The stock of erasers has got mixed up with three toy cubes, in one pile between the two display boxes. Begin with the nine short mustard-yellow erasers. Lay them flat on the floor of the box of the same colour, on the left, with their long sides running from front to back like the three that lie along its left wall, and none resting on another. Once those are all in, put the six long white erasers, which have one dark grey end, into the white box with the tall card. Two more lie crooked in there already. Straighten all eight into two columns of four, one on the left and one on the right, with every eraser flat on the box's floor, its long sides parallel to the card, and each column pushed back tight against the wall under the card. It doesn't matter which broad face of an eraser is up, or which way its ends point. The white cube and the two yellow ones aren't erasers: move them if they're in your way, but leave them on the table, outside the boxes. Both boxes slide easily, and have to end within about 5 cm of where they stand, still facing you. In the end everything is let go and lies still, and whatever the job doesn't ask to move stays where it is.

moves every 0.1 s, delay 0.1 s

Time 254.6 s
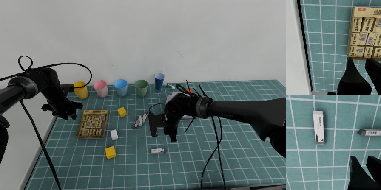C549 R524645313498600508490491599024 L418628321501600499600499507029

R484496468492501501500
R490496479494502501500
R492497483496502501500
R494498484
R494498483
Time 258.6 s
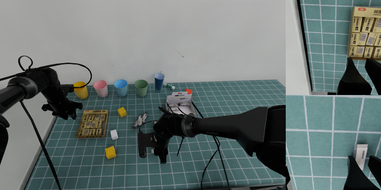C549 R515655296497600500492500600030 L418628321501600499600499507029

R500502500
hold
hold
hold
hold
R500500500500500501479
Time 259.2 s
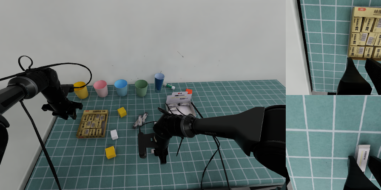C549 R515656296498600500492500600030 L418628321501600499600499507029

R500500500500500501479
R500500500500500500488
R500499500500500500494
R500500500500500500495
R500500500500500500495
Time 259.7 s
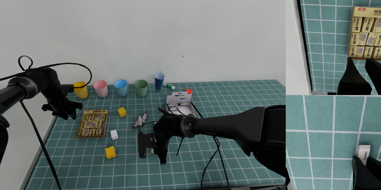C549 R515656295497600500492500600014 L418628321501600499600499507029

R503490503
R505480506501500500504
R516469520506500500500
R526462535510499500490
R531470543511499500490
R534482542510498499504
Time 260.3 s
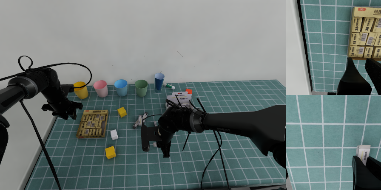C549 R518647302495600506494494600014 L418628321501600499600499507029

R533491538509498499500
R524494526507498499500
R521495529508498500500
R523495533509498500500
R526496538510498500500
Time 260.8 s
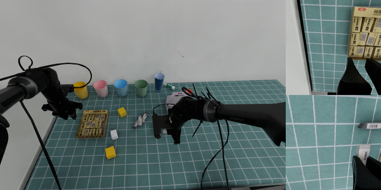C549 R529645315496599515494485599014 L418628321501600499600499507029

R522496531508498500500
R522496530508498500500
R523497532509498500500
R527497537510498499500
R522497530508498499500
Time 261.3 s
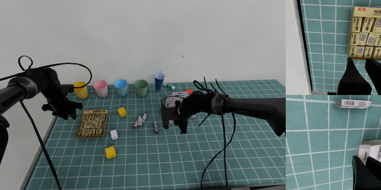C549 R538644328494597525494475596014 L418628321501600499600499507029

R522499530507498499500
R523500533507498499500
R525500536508498499500
R520498533508498500500
R516498529506498500500
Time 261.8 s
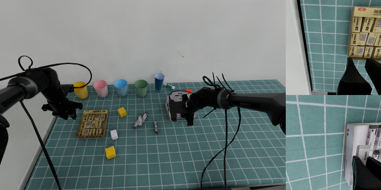C549 R548645339495594533493467594014 L418628321501600499600499507029

R513498525504498500500
R512498523
R510498519
R508498516
R506498514
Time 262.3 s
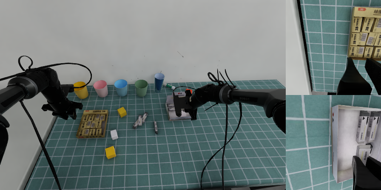C549 R553646347494593536491464593014 L418628321501600499600499507029

R505498513
R506498512
R506498511
R506498510
R504498508
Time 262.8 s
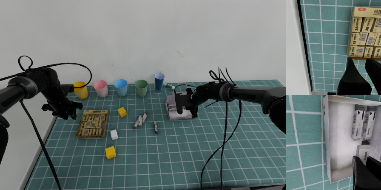C549 R555647351494593536491463593014 L418628321501600499600499507029

R503498505
R502498504
R502498503
R502498503
R501498503
R501498502
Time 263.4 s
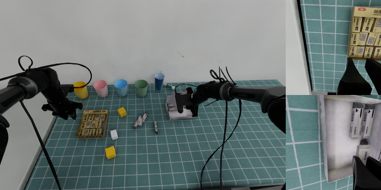C549 R555646352494593537491463592014 L418628321501600499600499507029

hold
hold
hold
hold
hold
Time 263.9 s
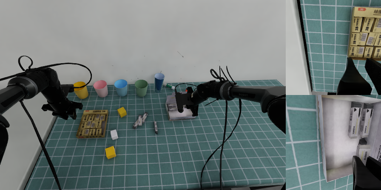C549 R556646352494593537491463592014 L418628321501600499600499507029

R501502501
R502505501
R503508501
R503509501
R503509502
R503509502
R503510500
